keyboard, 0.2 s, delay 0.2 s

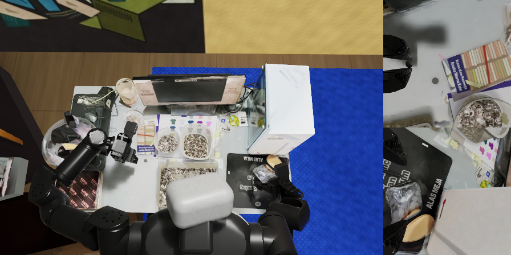R 341 1275 208, -17 82 54, 95 0 30, 92. L -286 1291 271, 0 100 -1, 96 0 -26, 13. Camera 1381, 0 95 32, 100 0 0

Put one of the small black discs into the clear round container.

L> d6 r5 w4 x6
